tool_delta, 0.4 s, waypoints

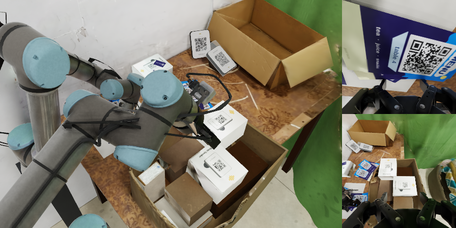R 87 694 518, 35 88 31, 65 1 -76, 88. L -244 1120 774, -36 81 -46, 79 0 -61, 88. Camera 1126, 0 76 65, 100 0 0

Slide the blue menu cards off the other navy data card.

R500500500500500500501 L526500482505500507499
